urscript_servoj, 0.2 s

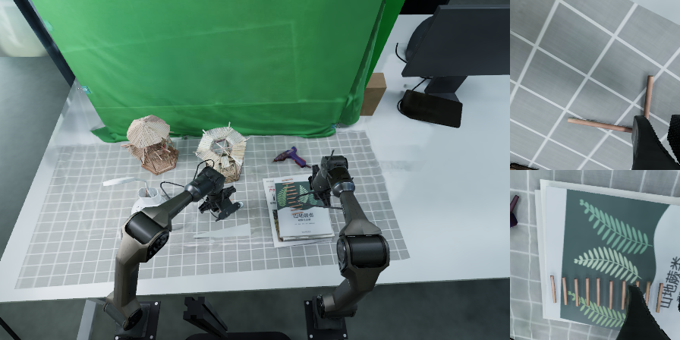R joints 3 100 -76 0 65 80, 357 -288 140, 14 1 -99, -97 -19 -14, 30. L joints -36 118 -93 1 65 109, 347 51 45, 3 -2 -100, -58 81 -3, 19. Camera -111 -49 1025, 54 -3 -84, -2 -100 2
servoj([0.0565, 1.7393, -1.3345, -0.0047, 1.1390, 1.4045]) # right
rq_move(178) # right
servoj([-0.6272, 2.0671, -1.6318, 0.0233, 1.1428, 1.8965]) # left
rq_move(207) # left

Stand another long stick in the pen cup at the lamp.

rq_move(179) # right
servoj([-0.6574, 2.1160, -1.5958, 0.0239, 1.0908, 1.8561]) # left
rq_move(205) # left
